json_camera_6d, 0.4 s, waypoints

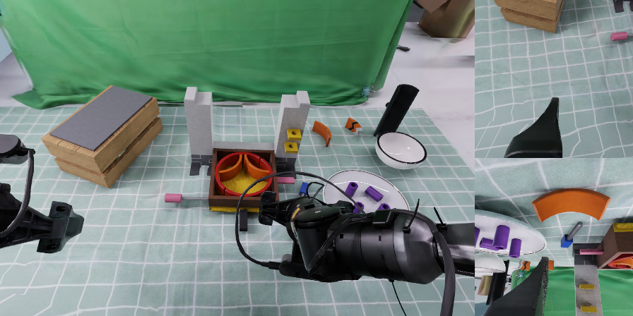R 116 92 520, 10 1 99, -99 -12 10, 97. L -257 82 374, 4 21 98, 99 11 -6, 83. Camera 517, 3 -68 -73
{"right": {"position": [0.116, 0.092, 0.520], "rotation": [-0.120, 0.993, 0.005, -0.988, -0.120, 0.100], "gripper": 0.097}, "left": {"position": [-0.257, 0.082, 0.374], "rotation": [0.117, -0.971, 0.209, 0.993, 0.106, -0.060], "gripper": 0.083}}

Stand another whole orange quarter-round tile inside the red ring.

{"right": {"position": [0.140, 0.148, 0.510], "rotation": [-0.054, 0.996, -0.068, -0.999, -0.053, 0.013], "gripper": 0.097}, "left": {"position": [-0.256, 0.083, 0.374], "rotation": [0.117, -0.971, 0.209, 0.993, 0.107, -0.060], "gripper": 0.082}}
